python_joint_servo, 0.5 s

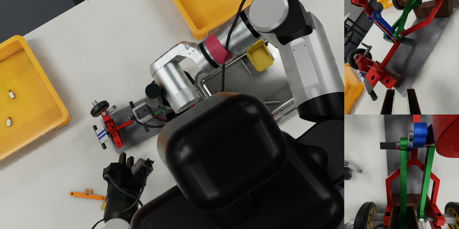R joints -97 -44 96 -104 -73 61 -84, 295 -59 123, 1 3 -100, 100 -9 0, 8. L joints -8 56 -58 -117 -60 32 39, 234 124 84, 72 -45 -53, -70 -47 -54, 16. Camera 89 63 1285, 15 -9 -98, -53 -85 0
right.servo_j([-1.692, -0.771, 1.677, -1.819, -1.269, 1.063, -1.474])
right.gripper.move(0.008)
left.servo_j([-0.146, 0.972, -1.014, -2.050, -1.055, 0.562, 0.680])
left.gripper.move(0.016)

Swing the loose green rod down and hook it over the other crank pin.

right.servo_j([-1.657, -0.818, 1.675, -1.838, -1.245, 0.993, -1.501])
right.gripper.move(0.000)
left.gripper.move(0.015)
